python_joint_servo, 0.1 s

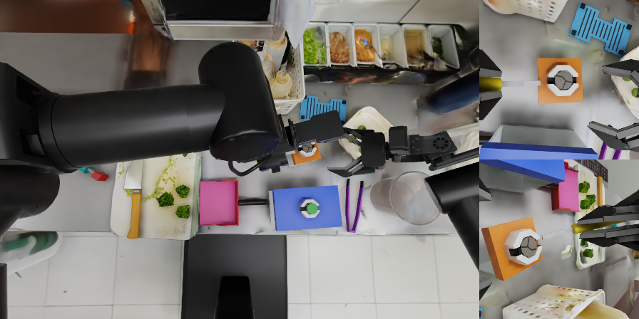R joints -8 -58 23 -93 -25 1 69, 394 -244 116, 5 83 -55, 100 -6 0, 77. L joints -91 9 -96 -90 101 68 12, 383 -95 162, 5 -26 -96, -97 -23 1, 16. Camera 293 -6 707, 14 -1 -99, 0 -100 1
right.servo_j([-0.145, -1.017, 0.401, -1.628, -0.441, 0.013, 1.202])
right.gripper.move(0.077)
left.servo_j([-1.593, 0.153, -1.673, -1.568, 1.756, 1.193, 0.201])
left.gripper.move(0.016)

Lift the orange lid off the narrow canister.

right.servo_j([-0.224, -0.960, 0.441, -1.546, -0.394, -0.041, 1.276])
right.gripper.move(0.079)
left.gripper.move(0.000)
